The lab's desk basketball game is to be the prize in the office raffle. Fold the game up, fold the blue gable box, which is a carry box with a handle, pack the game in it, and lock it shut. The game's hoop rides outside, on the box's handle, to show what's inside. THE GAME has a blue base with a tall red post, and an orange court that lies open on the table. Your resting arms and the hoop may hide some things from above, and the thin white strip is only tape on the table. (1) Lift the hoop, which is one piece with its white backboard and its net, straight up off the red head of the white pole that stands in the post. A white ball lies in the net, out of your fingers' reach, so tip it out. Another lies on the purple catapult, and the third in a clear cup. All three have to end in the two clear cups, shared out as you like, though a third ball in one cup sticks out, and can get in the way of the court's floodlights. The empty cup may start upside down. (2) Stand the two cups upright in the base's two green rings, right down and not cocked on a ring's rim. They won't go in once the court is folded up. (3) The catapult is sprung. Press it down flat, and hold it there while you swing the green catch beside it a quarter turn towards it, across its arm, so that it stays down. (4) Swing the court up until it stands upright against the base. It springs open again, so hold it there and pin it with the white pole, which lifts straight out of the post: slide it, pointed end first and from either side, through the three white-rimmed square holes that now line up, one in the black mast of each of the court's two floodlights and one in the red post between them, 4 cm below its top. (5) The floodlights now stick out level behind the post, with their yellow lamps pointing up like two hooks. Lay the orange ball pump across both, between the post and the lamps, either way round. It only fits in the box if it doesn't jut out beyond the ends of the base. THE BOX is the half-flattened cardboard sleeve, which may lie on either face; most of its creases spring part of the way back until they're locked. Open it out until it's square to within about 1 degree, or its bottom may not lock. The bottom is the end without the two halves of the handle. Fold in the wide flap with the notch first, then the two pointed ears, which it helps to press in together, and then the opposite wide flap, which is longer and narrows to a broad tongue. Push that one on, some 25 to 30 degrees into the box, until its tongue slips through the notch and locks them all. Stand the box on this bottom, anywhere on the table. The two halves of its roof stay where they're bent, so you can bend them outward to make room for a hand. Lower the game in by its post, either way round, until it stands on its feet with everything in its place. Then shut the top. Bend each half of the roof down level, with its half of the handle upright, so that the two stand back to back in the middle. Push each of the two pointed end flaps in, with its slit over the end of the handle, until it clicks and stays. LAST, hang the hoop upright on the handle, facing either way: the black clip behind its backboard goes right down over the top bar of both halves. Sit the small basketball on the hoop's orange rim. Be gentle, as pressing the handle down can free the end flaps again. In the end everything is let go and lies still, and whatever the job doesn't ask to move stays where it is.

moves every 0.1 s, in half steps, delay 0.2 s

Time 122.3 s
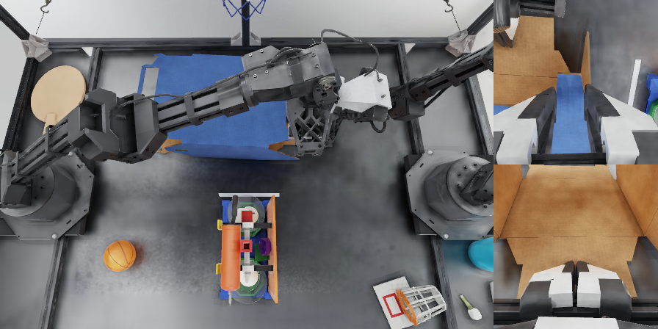C573 R522670329415552512489504401000 L523638308501600503503503400022

R503510481 L500512482
R503510481 L501508485
R503510481 L499504488
R503510481 L501498494
R502510483
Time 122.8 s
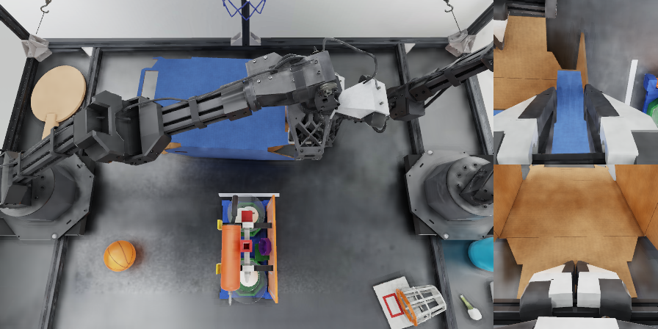C573 R522670329415552512489504401000 L523641306499600501502501400021

R502508483 L499496497
R502508483
R502508483 L500494500
R502508483 L500488504
R502508483 L500490504
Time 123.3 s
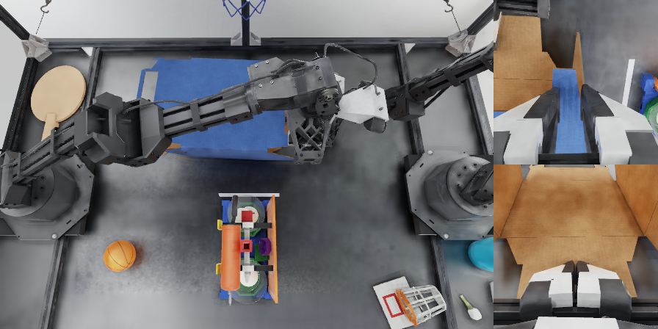C573 R522670329415552512489504401000 L523642305498600501502501400016

R500500500500500500500 L500500500500500500500
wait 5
R501504498
hold
hold
L500494500500500491514
L502492501501500485512
R502502496 L504488506502498463521
L499494506502498465515
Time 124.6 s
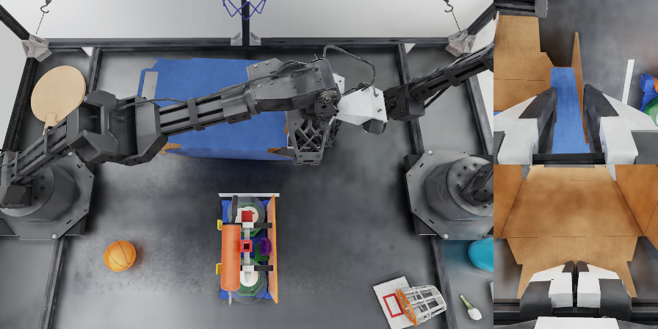C573 R522670329415552512489504401000 L523642304504600501502501400030

L497498512502498450509
L495510515502498465500
L498516517501496480500
R502508496 L498522513
R501514494 L498522508
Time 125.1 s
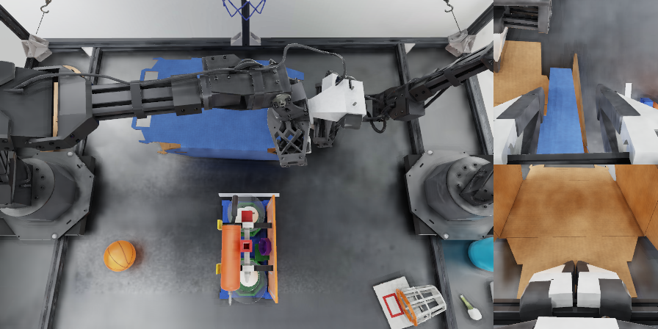C573 R522670329415552512489504401000 L522642305527596502503501400041

R501512494 L499514506500500500470
R503512495 L499510506500500500470
R503510495 L501506507500500500482
R503510495 L500506504500500500488
R503510495 L500508504500500500488
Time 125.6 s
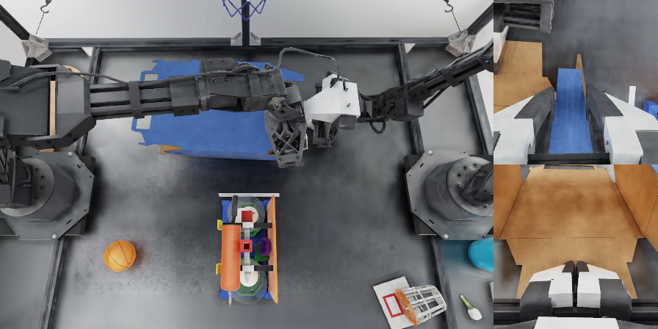C573 R521670329415550512488505401000 L522644305528596502503501400025

R504510493 L501506507500500500488
R503510495 L499506511
R503510495 L499506515
R503510495 L500504522
R503510495 L500504531
R503510495 L500502536
R504510493 L502504537
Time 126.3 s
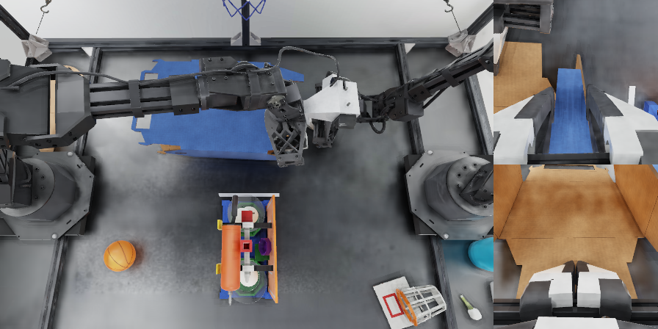C573 R521670329415550512488504401000 L522644306528596501502500400025

R504512493 L501506530
R505512494 L503508521
R510494498497494496500 L502508519
R514480503496492494500 L501506516
R545478504497494501500 L499504515
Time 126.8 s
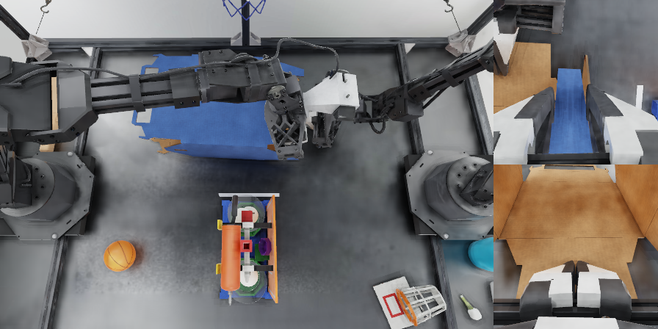C573 R522670329415551511489504401000 L522644308528596501502500400025

R572474508502498510500 L497500514
R579478512503502517500 L494490508
R573486511505502518500 L492480503
R542496505503502513500 L491472500
R519508503499502506500 L489460499
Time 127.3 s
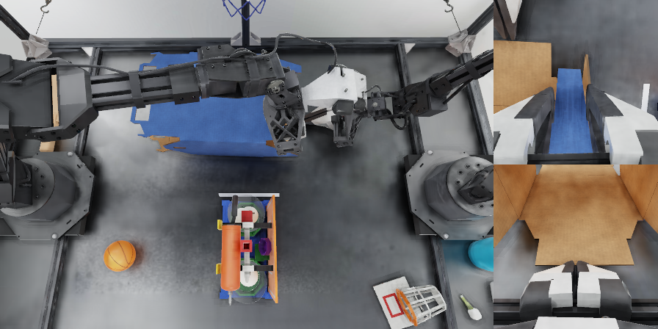C573 R535668328413548507493503400000 L521644310527596501503500400025

R504504502 L491460500
R502498505 L493464501
R502492505 L496474500
R501492507 L498482499
R501492507 L498484499
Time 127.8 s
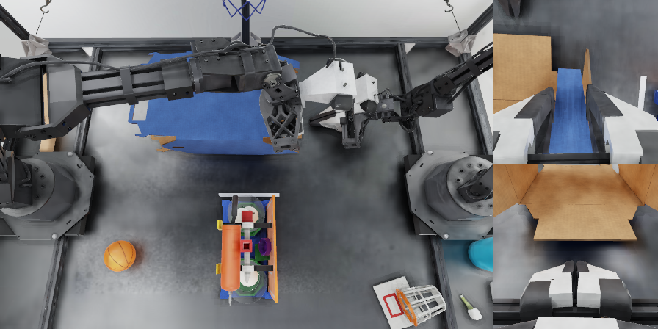C573 R537670328412547507494502400000 L519639310527596501503500400025

R502492505 L501484498
R501494503 L501484498
R500496504 L499484497
L501486498
L499492497
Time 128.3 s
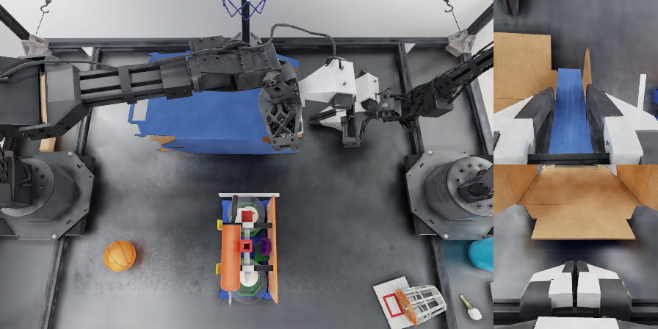C573 R537670328412546507493502400000 L519638311527596501503500400025

L501498498
hold
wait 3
R482500505
R464500509
R453498510 L503506499
